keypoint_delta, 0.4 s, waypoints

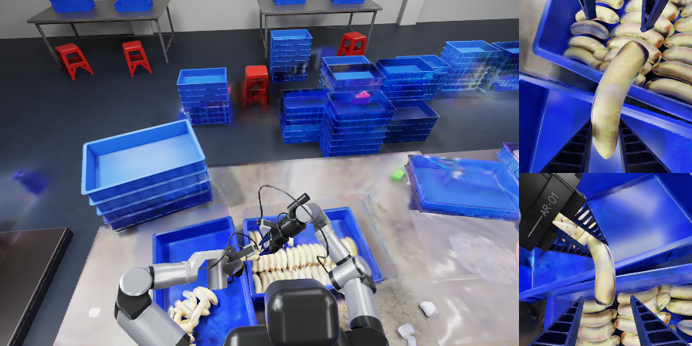R -7 1043 564, -73 66 -17, -3 22 98, 54. L -99 1085 537, 23 81 54, 48 38 -79, 29. Camera 1253, -1 71 70, 100 1 0

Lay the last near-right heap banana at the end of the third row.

R467534492500496492497499500 L500499501492494512507506489
